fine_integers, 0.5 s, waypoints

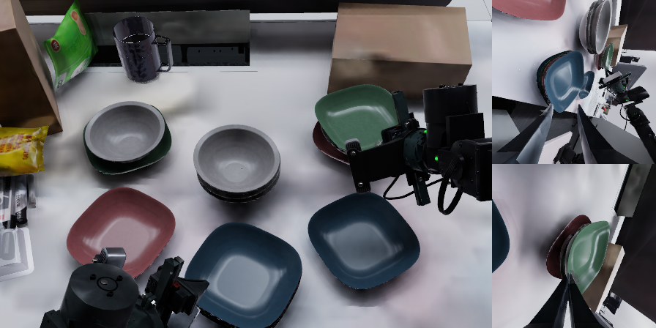R 510 -224 72, 67 23 -71, 67 24 70, 2. L 251 64 106, 57 -55 -61, 47 -39 79, 39. Camera 7 0 708, 60 0 -80, -3 -100 -2
50999,-22381,7245,14742,20843,8505,232,25118,6434,10608,20597,9298,4108,3899

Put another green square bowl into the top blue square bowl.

51147,-22342,10832,14690,20695,8493,0,24980,6558,10401,20778,9274,4151,4015
